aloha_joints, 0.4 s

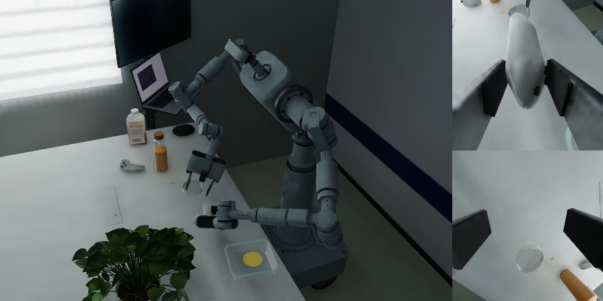R joints 13 109 10 -75 40 102 20, 538 79 154, 33 -5 -94, 85 -41 32, 88. L joints -11 31 -7 -100 -123 53 90, 545 276 147, -8 -77 -63, -96 23 -16, 46. Base. Head 0 60. Camera 934 1509 1373, -29 -77 -56, -94 35 0
[-0.187, 0.543, -0.130, -1.740, -2.155, 0.923, 1.568, 0.53, 0.228, 1.900, 0.176, -1.317, 0.702, 1.788, 0.347, 1.00, 0.000, 0.000, 0.000, 0.000, 1.045]

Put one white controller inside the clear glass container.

[0.022, 0.356, -0.290, -1.664, -2.152, 1.084, 1.677, 0.01, 0.228, 1.900, 0.176, -1.317, 0.702, 1.788, 0.347, 1.00, 0.000, 0.000, -0.013, -0.001, 1.046]
